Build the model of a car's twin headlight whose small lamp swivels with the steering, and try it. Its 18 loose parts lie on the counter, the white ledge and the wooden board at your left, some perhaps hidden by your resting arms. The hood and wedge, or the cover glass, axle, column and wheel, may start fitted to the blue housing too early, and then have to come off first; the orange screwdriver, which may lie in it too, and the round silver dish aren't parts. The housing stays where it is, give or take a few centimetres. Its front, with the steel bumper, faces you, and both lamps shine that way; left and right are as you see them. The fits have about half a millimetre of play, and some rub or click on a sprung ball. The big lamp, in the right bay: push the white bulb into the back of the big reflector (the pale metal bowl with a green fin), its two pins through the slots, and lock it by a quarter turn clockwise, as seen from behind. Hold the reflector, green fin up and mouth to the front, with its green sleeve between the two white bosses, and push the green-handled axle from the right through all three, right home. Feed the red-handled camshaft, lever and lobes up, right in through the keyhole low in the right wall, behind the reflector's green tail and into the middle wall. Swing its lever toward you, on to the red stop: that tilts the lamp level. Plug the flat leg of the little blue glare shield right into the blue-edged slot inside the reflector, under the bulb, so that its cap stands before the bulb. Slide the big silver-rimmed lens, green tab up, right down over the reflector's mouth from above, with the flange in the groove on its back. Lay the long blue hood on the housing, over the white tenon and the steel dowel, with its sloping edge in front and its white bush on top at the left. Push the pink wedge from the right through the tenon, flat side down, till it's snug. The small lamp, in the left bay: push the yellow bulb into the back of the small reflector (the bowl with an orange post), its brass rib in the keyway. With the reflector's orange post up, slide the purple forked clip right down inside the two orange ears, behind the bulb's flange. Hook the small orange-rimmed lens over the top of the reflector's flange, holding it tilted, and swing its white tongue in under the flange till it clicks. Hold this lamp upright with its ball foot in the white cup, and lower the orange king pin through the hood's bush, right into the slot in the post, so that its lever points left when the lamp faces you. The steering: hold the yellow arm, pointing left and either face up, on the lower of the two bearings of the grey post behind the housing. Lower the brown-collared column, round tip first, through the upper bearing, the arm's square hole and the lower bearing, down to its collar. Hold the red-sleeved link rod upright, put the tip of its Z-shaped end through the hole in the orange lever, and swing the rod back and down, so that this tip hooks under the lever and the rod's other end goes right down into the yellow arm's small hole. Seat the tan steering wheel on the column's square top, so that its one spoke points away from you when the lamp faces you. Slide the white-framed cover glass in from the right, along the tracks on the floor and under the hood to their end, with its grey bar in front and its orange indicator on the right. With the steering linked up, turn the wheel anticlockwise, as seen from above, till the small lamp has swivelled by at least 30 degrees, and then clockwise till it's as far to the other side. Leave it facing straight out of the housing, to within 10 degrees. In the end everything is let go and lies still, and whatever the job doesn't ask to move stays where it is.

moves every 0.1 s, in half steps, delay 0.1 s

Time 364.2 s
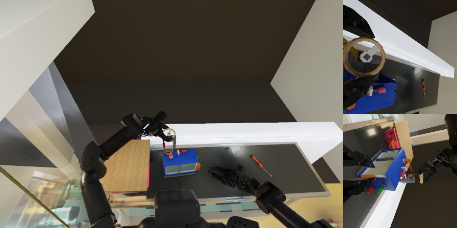C547 R563749368423535553557500582022e634688261 L504734423566571525535501406088e414685339

L498500501500468500490
L498500501500468500490
L496500501500466500490
L496500501499466498490e507540502
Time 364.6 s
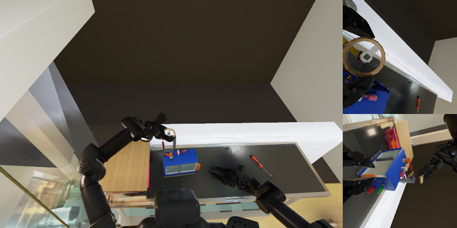C547 R563749368423535553557500582023e634688261 L503734424557571541558501418088e413688339

L498500501499466498490e511544503
L500500500499466498490
L500500500498468499490
L498500501498468499490
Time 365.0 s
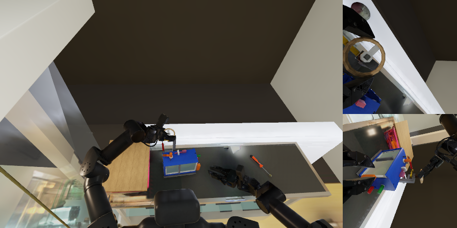C547 R563749368423535553557500582023e634688261 L502734425544571555577501436088e414695339

L500500500499482498490
hold
hold
hold
